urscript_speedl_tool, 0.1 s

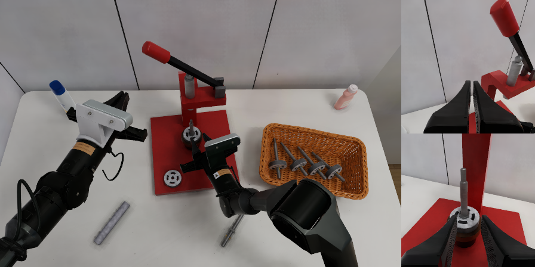R -1 821 415, -40 24 89, 91 1 41, 31. L -160 559 380, 32 13 94, 95 0 -32, 3. Camera 927, 0 88 47, 100 0 0

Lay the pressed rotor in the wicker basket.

speedl(in_tool([0.024, -0.006, 0.092, -0.01, 0.06, -0.01]), a=5) # right
rq_move(206) # right
speedl(in_tool([-0.070, 0.014, 0.026, -0.05, -0.06, 0.00]), a=5) # left
rq_move(194) # left
